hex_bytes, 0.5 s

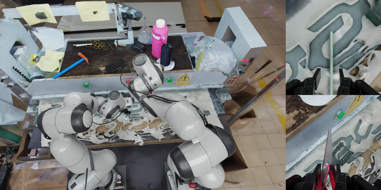R 46 879 647, 19 94 29, 80 2 -60, 33. L -155 1187 589, 9 98 16, 83 2 -56, 40. Camera 1296, -1 84 54, 100 1 0

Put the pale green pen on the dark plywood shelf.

7FF7FC8007F87F07FFFFE8017FF7FF8008008008C3
